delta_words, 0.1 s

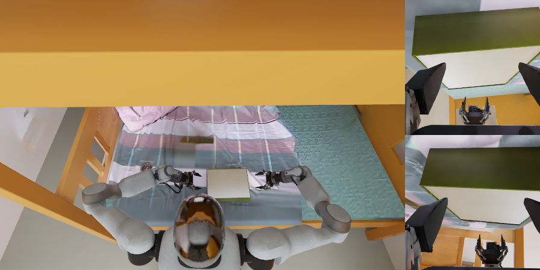R 343 1321 526, -71 69 14, -10 10 -99, 80. L -8 1315 515, 71 70 9, -3 -10 99, 79. Camera 1428, 0 83 55, 100 0 0

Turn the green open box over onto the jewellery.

R left 1 up 6 tipaway 0 open 18 L right 2 up 8 tipaway 0 open 19
